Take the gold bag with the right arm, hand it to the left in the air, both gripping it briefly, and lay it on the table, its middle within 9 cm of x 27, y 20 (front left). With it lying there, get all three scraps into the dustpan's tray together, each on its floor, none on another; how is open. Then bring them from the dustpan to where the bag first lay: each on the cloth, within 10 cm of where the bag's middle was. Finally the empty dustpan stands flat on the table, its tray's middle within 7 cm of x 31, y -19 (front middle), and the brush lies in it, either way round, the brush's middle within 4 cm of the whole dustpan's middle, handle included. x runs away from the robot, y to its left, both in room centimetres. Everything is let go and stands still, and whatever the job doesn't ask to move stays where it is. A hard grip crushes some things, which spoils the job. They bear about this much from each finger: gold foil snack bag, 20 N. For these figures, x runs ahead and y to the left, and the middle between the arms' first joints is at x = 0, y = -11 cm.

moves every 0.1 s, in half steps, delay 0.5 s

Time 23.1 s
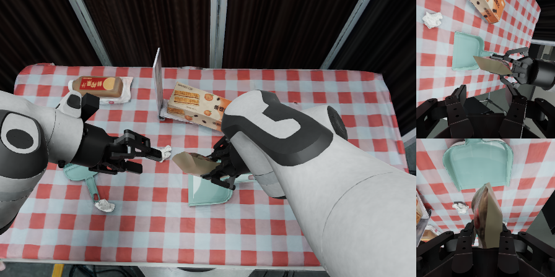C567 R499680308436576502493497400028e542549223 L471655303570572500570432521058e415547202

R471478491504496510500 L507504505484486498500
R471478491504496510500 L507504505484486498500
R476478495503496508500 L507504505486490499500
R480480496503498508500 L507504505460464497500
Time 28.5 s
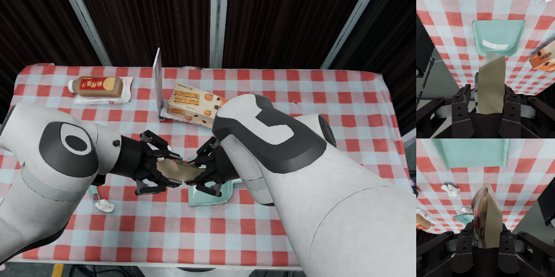C567 R490677304429571501499500400028e540549220 L485666302571570499500502600045e423547214

L497496501
L496494500
L496494499501498498494
L497494497501500498494
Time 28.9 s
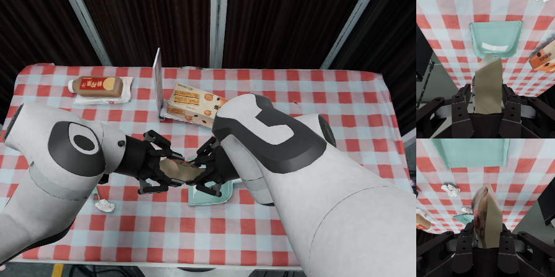C567 R490677304429571501499500400028e540549220 L486669303570571499501500600046e424547216

L500496496501500498494
L500496494
L500496494
L500496494
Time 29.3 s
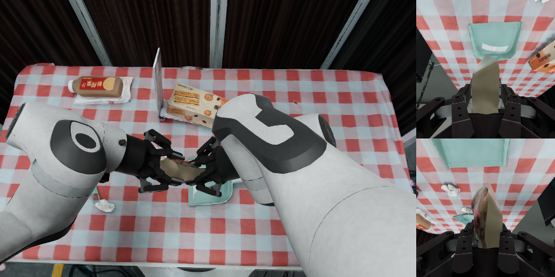C567 R490677304429571501499500400028e540549220 L486669304570571499501500600046e424547217

L498496495
L498496495
L498496495
L498496495
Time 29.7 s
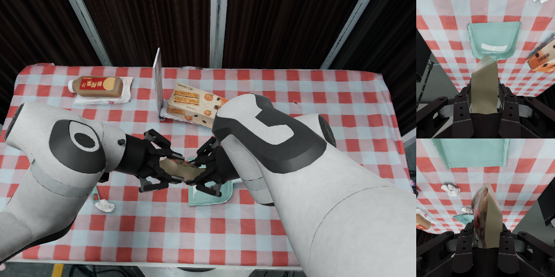C567 R490677304429571501499500400028e540549220 L486669304570571499501500600039e424547217

L499496493
L498498495
L500498496500500500494
L499500497500500500494
L500500500500500500495
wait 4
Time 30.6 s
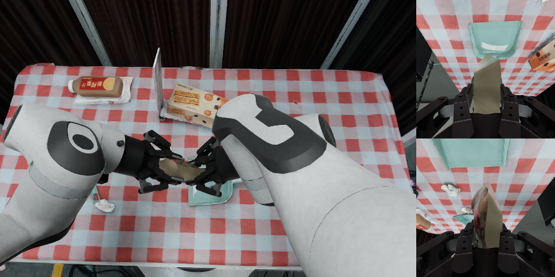C567 R490677304429571501499500400028e540549220 L486668303571571499501500600036e424547216

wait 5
L500502500498500499495
L500502500498500499495
L499502502497500501495
hold
hold
hold
hold
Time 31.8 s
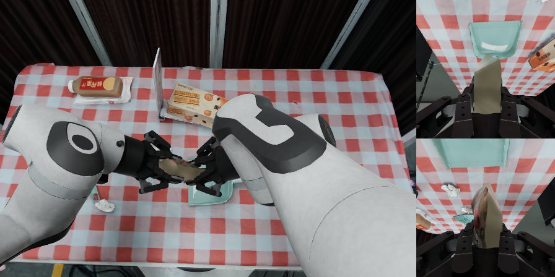C567 R490677304429571501499500400028e540549220 L486668303571571500501500600031e424547216

hold
hold
hold
hold
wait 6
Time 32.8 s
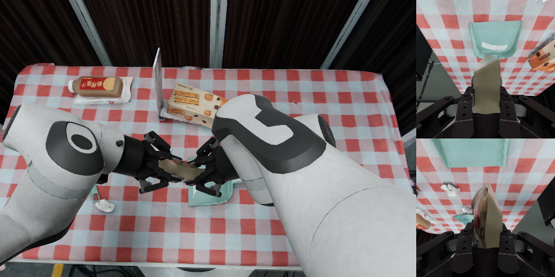C567 R490677304429571501499500400028e540549220 L486668303571571499501500600028e424547216

hold
hold
R500498500499500502527
R500498500499500502527
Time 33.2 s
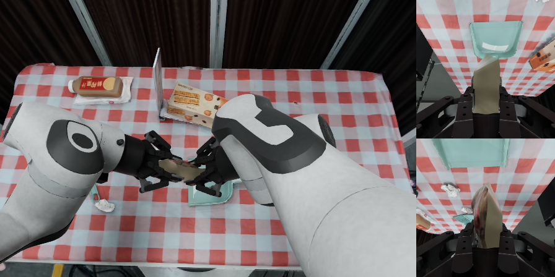C567 R490677304429571501499500400028e540549220 L486668303571571499501501600028e424547216

R500498500499500502525
R501500498499500502513
L499496504
L499494504
L499494504
R499500497 L499494504
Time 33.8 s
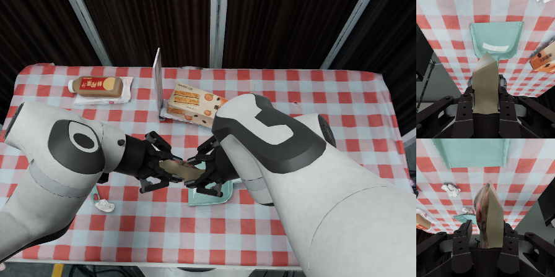C567 R490677304429571501499500400047e540549220 L486669303570571498501501600028e424547217

R497500497 L501494503
R497500497 L499494502
L500496500
hold
R531470497 L467472497
R563440499 L435446496
R588432501500498494500 L416446490510506496500
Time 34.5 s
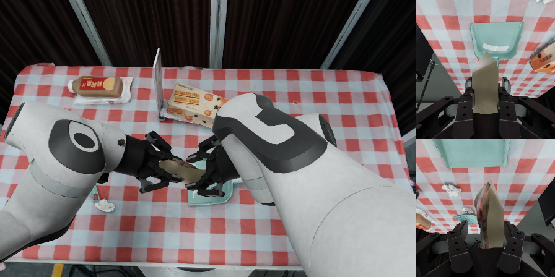C567 R490676304429571501499500400054e540549220 L486669303570571498501501600028e424547217

R603430500503498488500 L409452479518512492500
R588440496501500486500 L424472470521516491500
R585464493501500477500 L432498460525522491500
R587488492497498469500 L435516457527526491500
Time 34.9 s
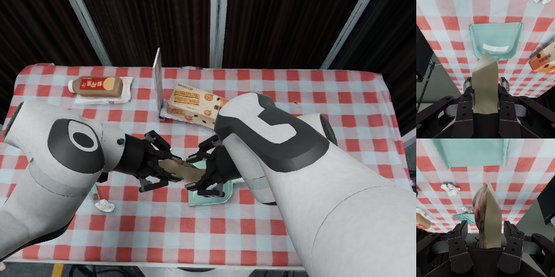C567 R491676304428569501499499400054e541549219 L484668304570572498502501600028e424547216

R587502492497498464500 L439522458527526491500
R592510496498498462500 L438524460527526491500
R598514503500500461500 L438522462530526490500
R598516507501500460500 L439520463530526490500
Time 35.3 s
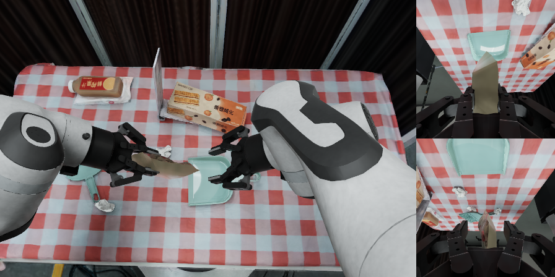C567 R503668306428570502498501400054e542548214 L473662305571571501504495600028e420547210

R601516510501500460500 L439520465530526490500
R603516513502500458500 L439522465530526490500
R600516514503500460500 L441522466530526490500
R601516517503500460500 L438524467528526490500
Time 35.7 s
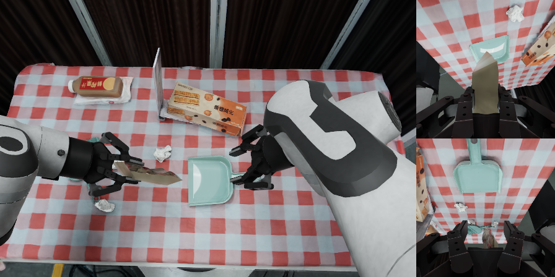C567 R517669305439579499500499400054e542547210 L462665301573568502516480597028e418547208

R601518517503500460500 L438528467528526490500
R601520517503500460500 L439532469527526491500
R600524518503500460500 L438534471527526491500
R602528519501500460500 L438536471527528491500
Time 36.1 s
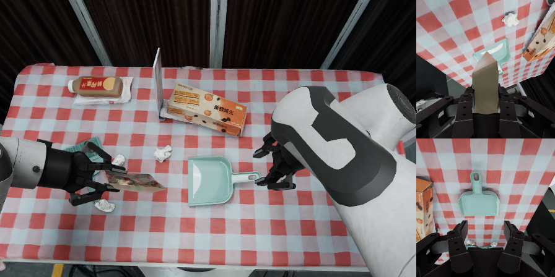C567 R531672305453588499501499400054e543547211 L452668298576565503526466590028e416547208

R600530520502500462500 L439534474528528490500
R599530522502500462500 L436532477528528490500
R598528524502500462500 L435532480528526490500
R595526525504500463500 L434532482525526491500
